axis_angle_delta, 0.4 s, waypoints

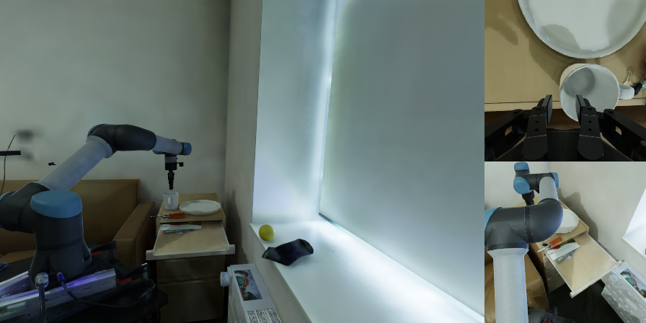R 717 434 157, -5 -6 -100, -64 -76 8, 31. Camera -222 -850 523, 79 60 -13, 61 -79 2

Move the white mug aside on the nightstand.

position: 0.2 0.0 -3.8; rotation: -0.02 -0.80 -0.59 0.8
